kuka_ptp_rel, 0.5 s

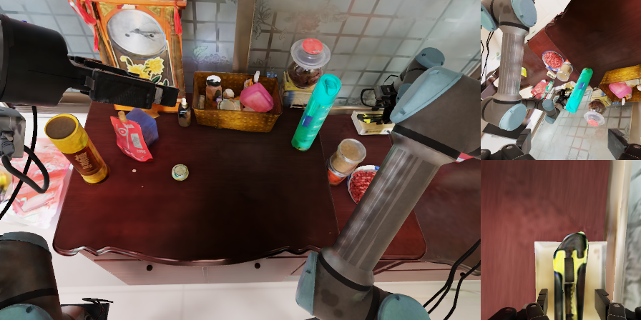R joints 59 -45 81 -132 -86 54, 710 -604 79, 11 2 -99, 99 9 11, 57. L joints 25 -133 110 -122 -89 -31, 272 90 658, 36 -72 -59, 64 65 -40, 87. Camera -10 14 959, 51 -8 -86, -3 -100 8

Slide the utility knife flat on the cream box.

R: PTP_REL {A1 -3.90, A2 -8.80, A3 1.40, A4 7.71, A5 0.32, A6 -3.94}
R: GRIP(82.9)
L: GRIP(87.5)
